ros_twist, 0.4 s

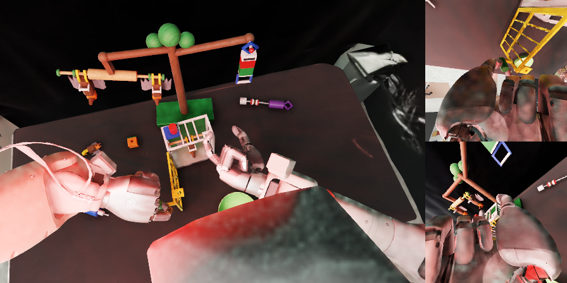R 427 -61 220, 99 -1 13, 0 -100 -8, 50, tips -49 -67 201, -45 -125 200, -23 -78 100, -3 -80 92, 15 -86 82. L 309 136 166, 16 -27 -95, -43 -89 18, 16, tips -40 88 192, -40 112 193, -19 78 98, 0 79 93, 19 85 82. Camera 190 34 806, 35 -10 -93, -27 -96 0

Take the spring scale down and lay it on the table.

right_twist: {linear: {x: 0.118, y: -0.140, z: 0.160}, angular: {x: -0.15, y: -0.23, z: -0.40}}
right_gripper: {position: 0.052}
right_thumb: {thumb_x: 0.000, thumb_y: 0.000, thumb_z: 0.000}
right_index: {index_x: 0.000, index_y: 0.000, index_z: 0.000}
right_middle: {middle_x: 0.000, middle_y: 0.000, middle_z: 0.000}
right_ring: {ring_x: 0.000, ring_y: 0.000, ring_z: 0.000}
right_little: {little_x: 0.000, little_y: 0.000, little_z: 0.000}
left_twist: {linear: {x: -0.009, y: -0.028, z: 0.002}, angular: {x: 0.00, y: 0.00, z: 0.04}}
left_gripper: {position: 0.000}
left_thumb: {thumb_x: 0.000, thumb_y: 0.000, thumb_z: 0.000}
left_index: {index_x: 0.000, index_y: 0.000, index_z: 0.000}
left_middle: {middle_x: 0.000, middle_y: 0.000, middle_z: 0.000}
left_ring: {ring_x: 0.000, ring_y: 0.000, ring_z: 0.000}
left_little: {little_x: 0.000, little_y: 0.000, little_z: 0.000}
